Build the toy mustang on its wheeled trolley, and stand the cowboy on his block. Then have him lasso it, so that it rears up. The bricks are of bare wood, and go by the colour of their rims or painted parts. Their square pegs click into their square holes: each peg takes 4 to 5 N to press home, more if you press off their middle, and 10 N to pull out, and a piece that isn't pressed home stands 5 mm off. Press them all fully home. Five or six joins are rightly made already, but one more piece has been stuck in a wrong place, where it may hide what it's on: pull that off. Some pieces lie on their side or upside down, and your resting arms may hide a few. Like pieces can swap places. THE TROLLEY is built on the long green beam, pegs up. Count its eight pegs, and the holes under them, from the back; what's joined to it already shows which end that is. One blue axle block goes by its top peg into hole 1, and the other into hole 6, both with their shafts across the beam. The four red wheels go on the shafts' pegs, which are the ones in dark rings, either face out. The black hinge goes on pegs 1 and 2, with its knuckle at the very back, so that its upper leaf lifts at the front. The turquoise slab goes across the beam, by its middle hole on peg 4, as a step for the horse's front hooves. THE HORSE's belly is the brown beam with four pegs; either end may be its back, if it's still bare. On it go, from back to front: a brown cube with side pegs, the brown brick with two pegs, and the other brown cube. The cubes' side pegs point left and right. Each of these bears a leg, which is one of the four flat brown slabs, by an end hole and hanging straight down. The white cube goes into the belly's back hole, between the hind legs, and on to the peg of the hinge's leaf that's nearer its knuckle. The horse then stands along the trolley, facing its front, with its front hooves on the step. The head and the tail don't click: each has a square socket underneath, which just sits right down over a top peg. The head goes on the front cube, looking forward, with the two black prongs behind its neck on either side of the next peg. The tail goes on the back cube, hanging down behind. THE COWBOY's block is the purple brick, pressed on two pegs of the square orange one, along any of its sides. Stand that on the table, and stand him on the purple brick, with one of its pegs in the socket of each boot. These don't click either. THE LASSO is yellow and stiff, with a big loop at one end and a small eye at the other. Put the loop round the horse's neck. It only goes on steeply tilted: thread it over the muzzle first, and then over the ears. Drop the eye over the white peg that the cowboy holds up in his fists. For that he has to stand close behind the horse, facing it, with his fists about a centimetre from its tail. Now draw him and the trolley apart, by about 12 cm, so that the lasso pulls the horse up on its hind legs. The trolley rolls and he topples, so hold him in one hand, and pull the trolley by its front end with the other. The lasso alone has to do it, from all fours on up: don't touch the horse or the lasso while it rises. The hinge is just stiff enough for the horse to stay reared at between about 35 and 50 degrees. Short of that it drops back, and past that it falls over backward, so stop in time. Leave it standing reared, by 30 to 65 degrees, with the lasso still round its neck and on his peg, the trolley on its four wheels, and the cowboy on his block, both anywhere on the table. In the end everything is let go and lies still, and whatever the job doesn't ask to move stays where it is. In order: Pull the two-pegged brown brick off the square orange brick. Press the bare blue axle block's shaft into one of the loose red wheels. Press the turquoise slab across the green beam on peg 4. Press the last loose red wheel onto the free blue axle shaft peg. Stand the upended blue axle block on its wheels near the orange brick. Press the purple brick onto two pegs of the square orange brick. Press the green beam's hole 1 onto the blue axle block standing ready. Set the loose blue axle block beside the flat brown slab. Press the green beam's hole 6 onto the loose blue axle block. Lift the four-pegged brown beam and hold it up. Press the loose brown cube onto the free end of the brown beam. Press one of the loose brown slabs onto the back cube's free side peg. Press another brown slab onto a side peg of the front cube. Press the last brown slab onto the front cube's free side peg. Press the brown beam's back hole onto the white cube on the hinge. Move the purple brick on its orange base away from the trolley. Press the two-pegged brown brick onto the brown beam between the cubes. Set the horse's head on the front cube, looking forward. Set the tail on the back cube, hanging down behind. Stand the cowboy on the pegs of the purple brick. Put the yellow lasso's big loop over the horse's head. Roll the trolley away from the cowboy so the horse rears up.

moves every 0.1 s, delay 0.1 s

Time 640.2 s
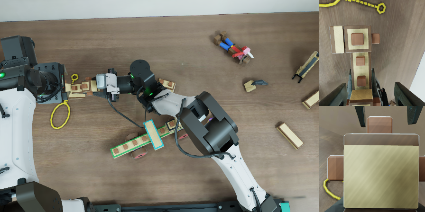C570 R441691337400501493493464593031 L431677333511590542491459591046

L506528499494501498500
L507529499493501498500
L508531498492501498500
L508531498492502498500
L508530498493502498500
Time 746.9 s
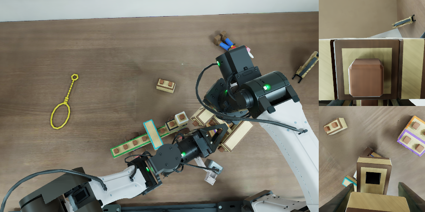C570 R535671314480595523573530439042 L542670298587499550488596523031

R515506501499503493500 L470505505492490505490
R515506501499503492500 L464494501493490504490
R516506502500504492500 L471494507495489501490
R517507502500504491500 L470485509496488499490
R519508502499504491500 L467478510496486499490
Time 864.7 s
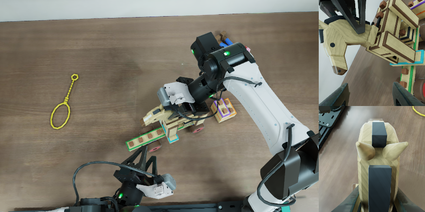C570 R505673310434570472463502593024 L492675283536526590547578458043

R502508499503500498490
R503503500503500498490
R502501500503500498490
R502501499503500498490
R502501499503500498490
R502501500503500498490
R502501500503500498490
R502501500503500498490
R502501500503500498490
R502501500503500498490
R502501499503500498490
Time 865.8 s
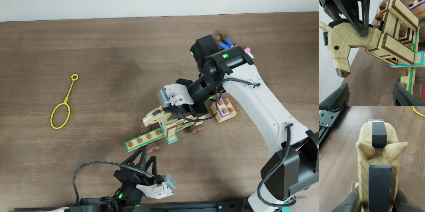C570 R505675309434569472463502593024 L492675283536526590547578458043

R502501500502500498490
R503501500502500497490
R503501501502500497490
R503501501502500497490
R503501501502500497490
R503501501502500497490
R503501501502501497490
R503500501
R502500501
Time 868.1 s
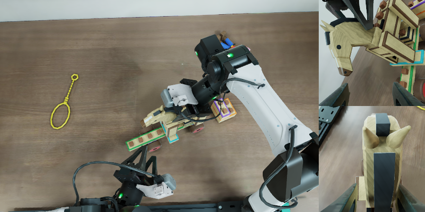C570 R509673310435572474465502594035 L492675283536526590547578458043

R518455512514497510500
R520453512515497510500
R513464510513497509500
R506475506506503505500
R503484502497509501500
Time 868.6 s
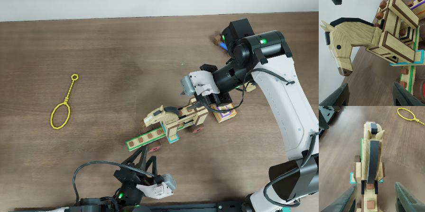C570 R517660314430569483466489594035 L492675283536526590547578458043

R504487502491515498515
R506488503488519496515
R508491505487522494508
R509493506486523493500
R511496507487524492500
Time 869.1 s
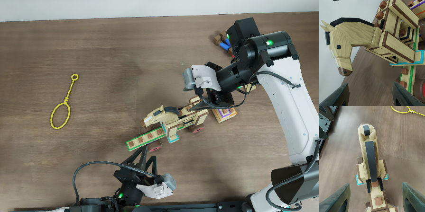C570 R519658314430571486486506599050 L492675283536526590547578458043

R511498509487524492500
R512500509488523491500 L514499507499500500500
R512503509488523491500 L527497514497500500500
R510502508491518493500 L526500514497501503500
R510502508492518493500 L531497514496503503500
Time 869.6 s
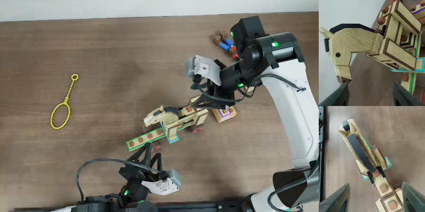C570 R522659316435575492512520597050 L496675286534527590549577459043

R511504508492519493500 L536493516496504500500
R510503507493516494500 L533490514496503499500
R511505506492517493500 L534496515495504501500
R512507508491519493500 L537494517495503499500
R511507508493516494500 L533492515496502498500
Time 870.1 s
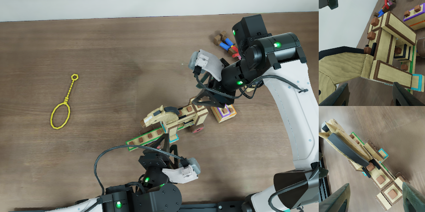C570 R524661318439579497532528590050 L508675292534532588545577455043

R513509508492518493500 L521494508497503498500
R514510509491520492500 L511494504499502497500
R516512511490523491500 L507493503499502497500
R517514512490525491500 L506494503
R517516513490526490500 L505494503
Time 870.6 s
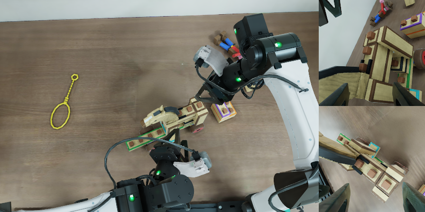C570 R528663322446584502554533577050 L513675295535534587545575452043

R518517513489527490500 L505494503
R519517514490527490500 L505494503
R519519515490527490500 L505494503
R520522515490528490500 L505494503
R520524516490528490500 L505494503
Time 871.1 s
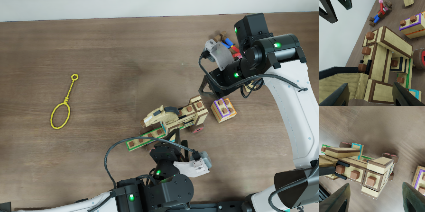C570 R533667326456589509578533553050 L513675295536534587545575452043

R521526516490528490500 L504495502
R522527516490528489500 L503497501
R523528516490528489500 L502498501
R523528516491529489500 L501499501
R524528516492529489500
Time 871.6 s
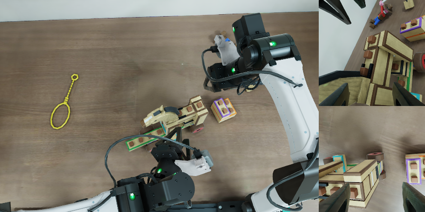C570 R538673331469594513593528522050 L514674295536534587546574451043

R524528516493529489500
R525528516494529489500
R525529515494529488500
R526529514494529488500
R527529514495529488500
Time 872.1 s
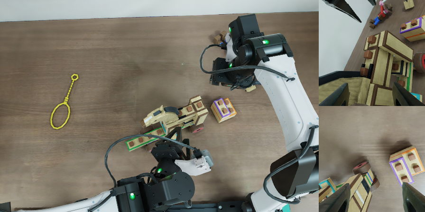C570 R544681337484598516597518484050 L514674296537534587546574451043

R527529514496529488500
R528529513497529487500
R528529513498529487500
R529529512498529486500
R530528511499529486500
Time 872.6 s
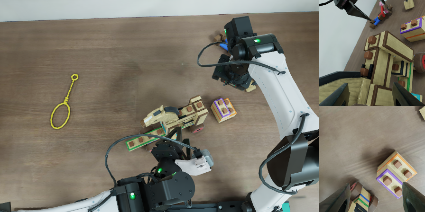C570 R550688341499599517589509456050 L514674296537534587546574451043

R530528511500528486500
R531528510501528486500
R531528510502528485500
R532528509503528485500
R532527508503528484500
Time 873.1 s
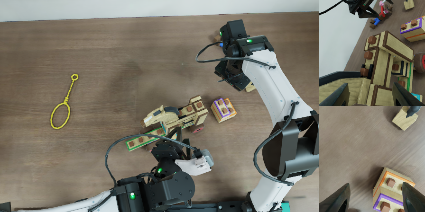C570 R558696345516597517571501429050 L514674296537534587546574451043

R532526506504528484500
R532525506505527484500
R526519504504520487500
R525517503504518487500
R523516503504517487500
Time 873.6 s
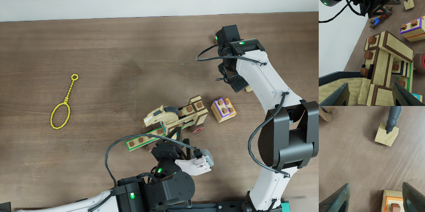C570 R564703348532593516547499412050 L514674296537534587546574451043

R523517503504516487500
R520515501502512489500
R518513500502510490500
R518512501502510490500
R518514501502510490500
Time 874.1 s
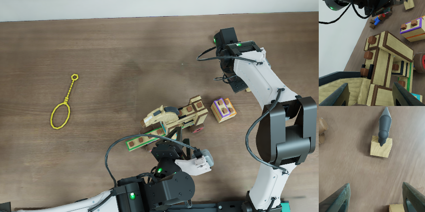C570 R568705350541590516534502406050 L514674296537534587546574451042

R518515500502510489500
R518514500502510489500
R517512499501508490500
R514510499500506492500
R512508499499504493500
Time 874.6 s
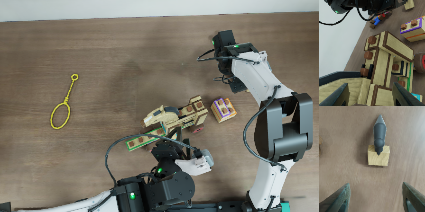C570 R571708350548586516524505403050 L514674296537534587546574451042

R511508499498502494500
R510508499498502494500
R510508499498501494500
R510508499498501494500
R510508499497501494500
R510508499497501494500
R510508499497501494500
R510507499498501494500
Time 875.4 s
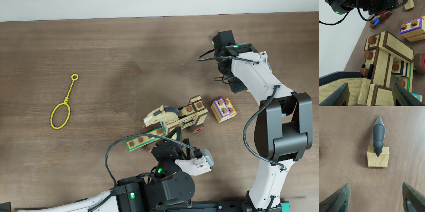C570 R571708350548586516523505403050 L514674296537534587546574451042

R510507499498501494500
R510507499498501494500
R510507499498501494500
R510507499498501494500
R510507499498501494500
R510507499498501494500
R509506499498501495500
R506504499498501496500
R503501499
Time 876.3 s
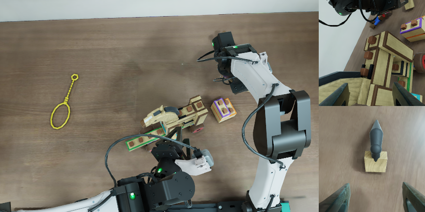C570 R573710350552584514522503402050 L514674296537534587546574451042

hold
hold
hold
hold
R505509502
R509517503
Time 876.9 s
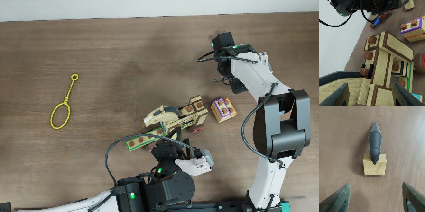C570 R574710350553584514521502402050 L514674296537534587546574451042

R510518502
R511518499
R509514501
R508513501498498500500
R507512500498497500500
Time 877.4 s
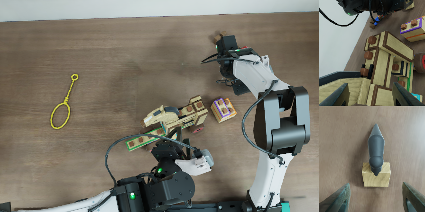C570 R577716351553583514519504402050 L514674296537534587546574451042

R504509500498497500500
R504508499498497500500
R504508500
R505509500
R505510500
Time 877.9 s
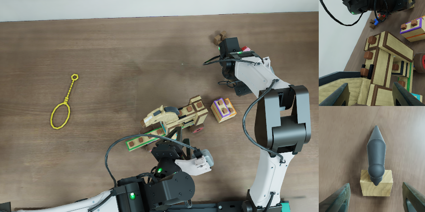C570 R580719352553583514520504402050 L514674296537534587546574451042

R503509500
R502506499498498500500
R501504499
R500503500
R500503500
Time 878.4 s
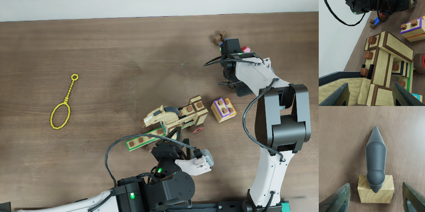C570 R581721352554583514520503402050 L514674296537534587546574451042

R500503500
R500502500
hold
R500502499
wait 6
R500500501500500501460
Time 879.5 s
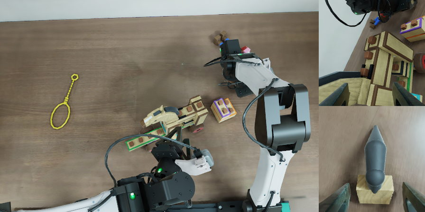C570 R581721352554583513521502402050 L514674296537534587546574451042

R500500501500500501460
R500500500500500501470
R499500501500500501470
R498500501500500501470
hold
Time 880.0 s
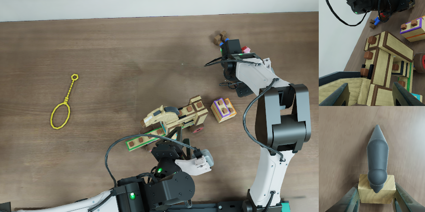C570 R581721352554583513521502402030 L514674296537534587546574451042

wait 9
R499500501
R499500501
R499499501
hold
hold
R499500501
R499500501
hold
hold
hold
hold
hold
hold
hold
hold
R496485501501500502490
R493471502502499503490
R491458505504499504490
R492447508508499504490
R483439502508498509490
R472439492505497514490
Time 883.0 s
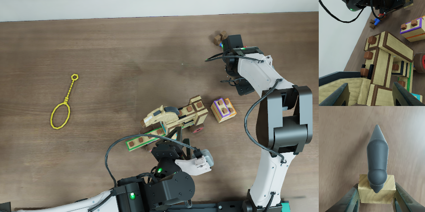C570 R578715350547588509522498402030 L514674296537534587546574451042

R463445484502496518490
R457453482501495521490
R458459482501495521490
R460462482500496521490
R468467487501497516490
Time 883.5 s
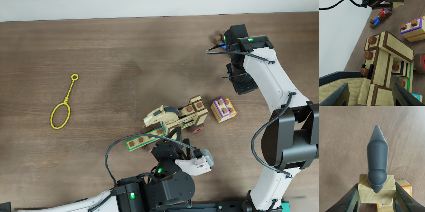C570 R565700341525597504527497404030 L514674296537534587546574451042

R468468486501496516490
R466467483500496517490
R470468485501496515490
R469466486502496516490
R467465483500496516490
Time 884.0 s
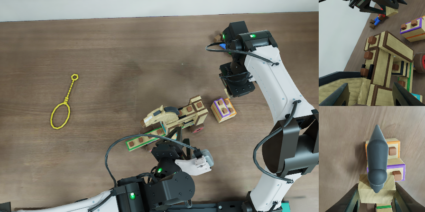C570 R554693334503600496530496405030 L514674296537534587546574451042

R471468484500496514490
R467464484501495517490
R463459480500495520490
R464462481502495518490
R469468485504496514490
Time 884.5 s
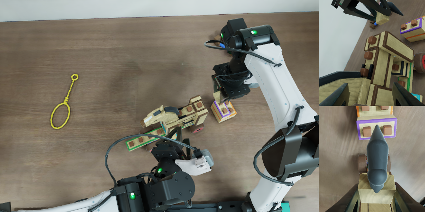C570 R542684326483598488534494406030 L514674296537534587546574451042

R476476488504497510490
R483480490503498507490
R487482491503499505490
R489482492504499504490
R490482492504499504490
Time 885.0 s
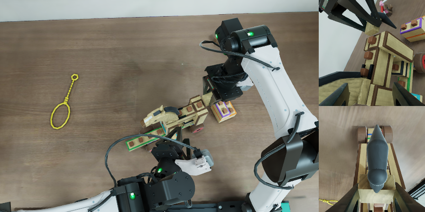C570 R534680323472595485538497407030 L514674296537534587546574451042

R491482492504500503490
R491482492504500503490
R492483493504500503490
R494484494504500503490
R497484495504500502490
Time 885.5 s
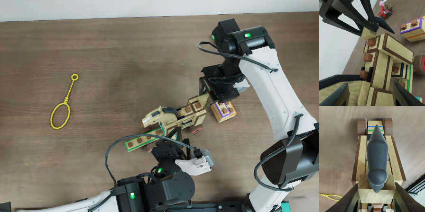C570 R531679321469594484539497408030 L514674296537534587546574451042

R498485496504500501490
R498485496505500501490
R498486497505500501490
R499486496505500501490
R499486496505500501490
R498487496505500501490
R498487496504500501490
R499487496504500501490
R499488497504500501490
R499488497504500501490
R499488497504500500490
R499488497504500500490
R499488497505500500490
R499488497505500500490
R499488496504500500490
R499488496504500500490
R499488497504500500490
R499488497504500500490
R499488497505500500490
R499488497504500500490
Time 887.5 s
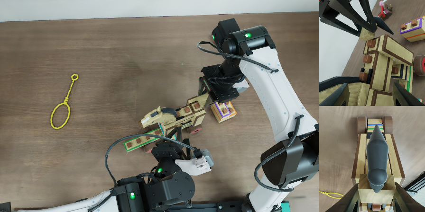C570 R531678321468594484538498408030 L514674296537534587546574451042

R499488497504500500490
R499488497505500500490
R499488497504500500490
R499488497504500500490
R499488497505500500490
R500488497504500500490
R500488497504500500490
R500488497505500500490
R500488497505500500490
R500488497504500500490
R500488496504500500490
R500488497504500500490
R500488497504500500490
R502486497506500501490
R504483497507500502490
R501483495506500501490
R497486493505499501490
R494490493504499500490
R493491493504500500490
R492492492503500500490
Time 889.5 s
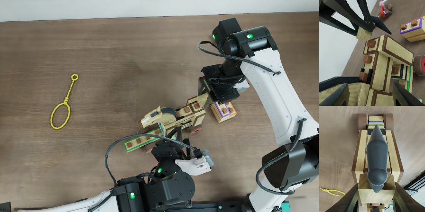C570 R530676320467593486539500408030 L514674296537534587546574451042

R494493492503501500490
R495495493
R495497493
R496498493502500499490
R498497493
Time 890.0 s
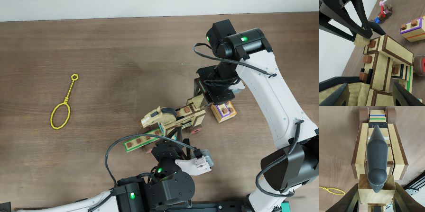C570 R527676319467593486539500408030 L514674296537534587546574451042

R500497494
R501497495
R501497495
R501497495
R501497495
R501497495
R501496495
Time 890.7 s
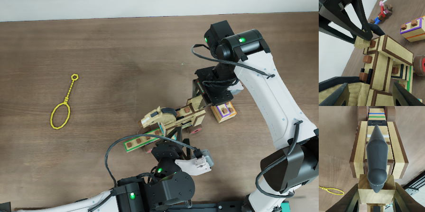C570 R526677319467593486539500408030 L514674296537534587546574451042

R502496497
R502498499
R503501500
R502501500
R502501500
R502501500
R502501500
R502501500
R502501500
R502501500
R502501500
hold
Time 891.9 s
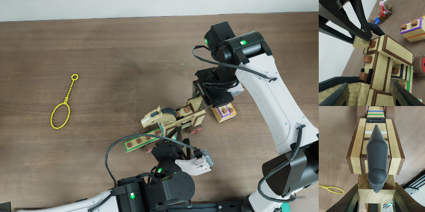C570 R526676318467593487539501408030 L514674296537534587546574451042

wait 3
R501502501499501500490
R501505502498501499490
R501506502
R500509502497500499490
R500512503496500499490
R500513503495500499490
R500514503495500498490
R500514503495500499490
R500512503495500499490
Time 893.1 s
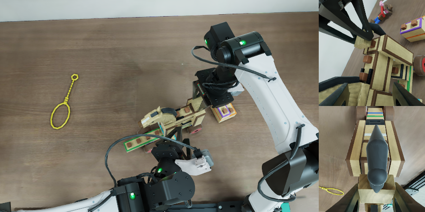C570 R526676318468594487539500408030 L514674296537534587546574451042

R500511502496500499490
R500511503496500499490
R500511503496500499490
R500511503496500499490
R500511503496500499490
R500511503496500499490
R500510503496500499490
R500508502497500499490
R500503501
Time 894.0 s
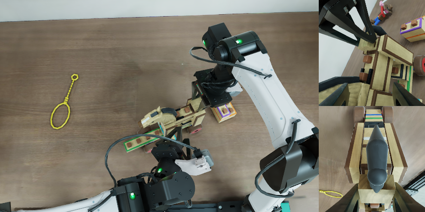C570 R526679318469594484539497408030 L514674296537534587546574451042

hold
hold
R501502500501500501490
R501502499503500502490
R502503499503500502490
R503499499503500501490
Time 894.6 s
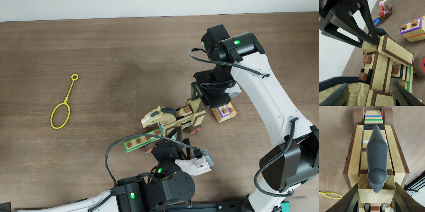C570 R526680318468593484539497408030 L514674296537534587546574451042

R504500500
R505500501
R505501500
R505500500
R505500500
R505500500
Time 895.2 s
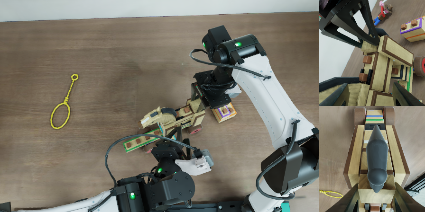C570 R526680318467593485539499408030 L514674296537534587546574451042

R505500500
R505500500
R505500500
R503500500
hold
hold
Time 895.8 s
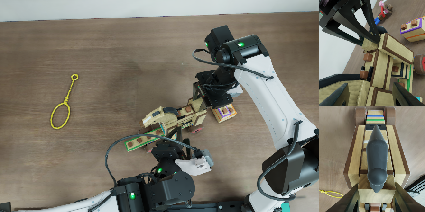C570 R527681319467593486539500408030 L514674296537534587546574451042

hold
R500498499501499500514 L511510502497499500500
R499496499501500501512 L521521505494499499500
R498494500502500502510 L530527507491499497500
R497492501502500503500 L532527507489498495500
R496492501502500503500 L534525506489498493500
